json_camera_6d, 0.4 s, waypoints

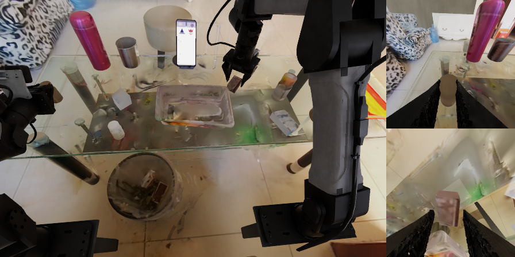R 149 -169 630, -4 57 82, 85 45 -27, 53. L -437 -120 530, -9 -67 73, 100 -5 8, 27. Camera 458, 4 -55 -84
{"right": {"position": [0.149, -0.169, 0.630], "rotation": [0.530, -0.685, 0.499, 0.847, 0.455, -0.275], "gripper": 0.053}, "left": {"position": [-0.437, -0.120, 0.530], "rotation": [0.018, -0.736, -0.676, 0.996, -0.047, 0.078], "gripper": 0.027}}

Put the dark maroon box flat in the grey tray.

{"right": {"position": [0.148, -0.167, 0.638], "rotation": [0.515, -0.697, 0.499, 0.856, 0.453, -0.251], "gripper": 0.049}, "left": {"position": [-0.436, -0.112, 0.536], "rotation": [0.014, -0.744, -0.668, 0.996, -0.052, 0.079], "gripper": 0.016}}
